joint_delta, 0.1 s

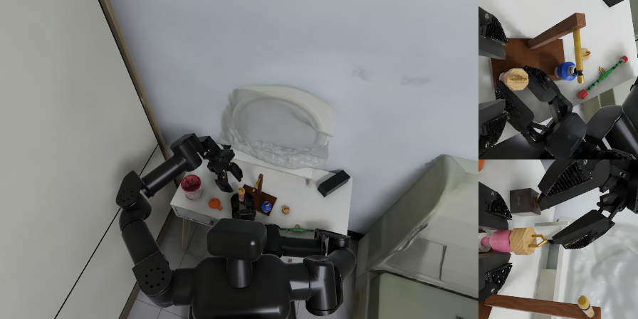R joints 145 -143 -101 -132 -47 9 -83, 423 -13 52, 98 8 -19, 8 -100 -1, 28. L joints -89 33 -81 -85 32 16 -85, 442 10 113, -35 -50 -79, -81 58 0, 52. Camera -157 -5 1175, 57 0 -82, -3 -100 -2

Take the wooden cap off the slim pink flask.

R528496480508518509517472
